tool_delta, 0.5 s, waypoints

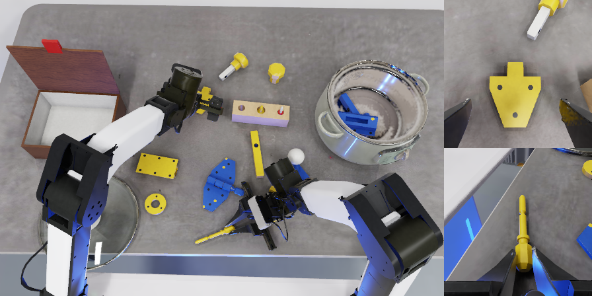R 29 870 183, -79 53 -30, -35 0 94, 15. L -57 824 512, 21 75 62, 95 0 -33, 81. Camera 882, 1 91 41, 100 -1 0

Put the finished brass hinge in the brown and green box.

R498500500499499500485 L497499560499500500501
